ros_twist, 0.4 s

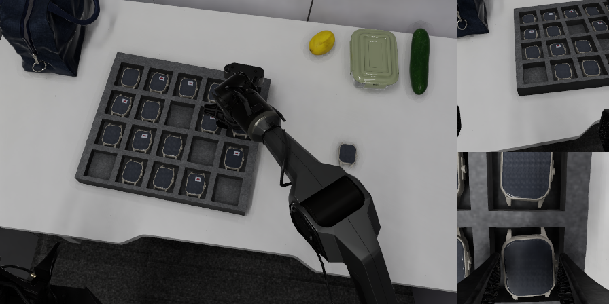R 419 -15 52, 21 -5 -98, -8 -100 3, 38. L 95 290 241, 82 -9 -57, -18 -98 -10, 100. Camera 16 -40 936, 35 5 -93, 13 -99 0

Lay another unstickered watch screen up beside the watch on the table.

right_twist: {linear: {x: 0.000, y: 0.004, z: 0.011}, angular: {x: 0.01, y: -0.01, z: 0.00}}
right_gripper: {position: 0.025}
left_twist: {linear: {x: 0.000, y: 0.000, z: 0.000}, angular: {x: 0.00, y: 0.00, z: 0.00}}
left_gripper: {position: 0.100}
